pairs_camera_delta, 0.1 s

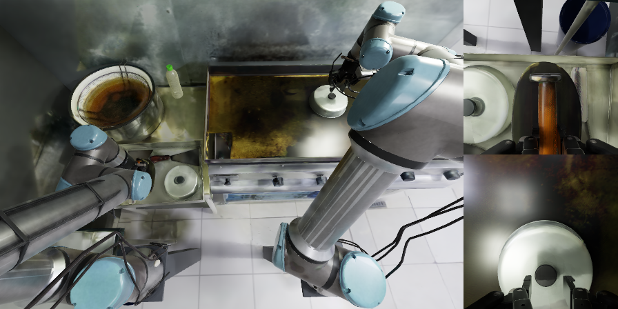R 454 -283 846, 0 41 91, -100 2 -1, 41. L -386 80 805, 0 41 91, -99 11 -5, 22. Camera 922, 0 -40 -91

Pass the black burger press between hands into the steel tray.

R: position x=+0 y=+3 z=+6 rotation rx=-0.1 ry=-0.1 rz=+0.0 grip=+17 | L: position x=+1 y=+3 z=+7 rotation rx=+0.0 ry=-0.1 rz=+0.0 grip=-22
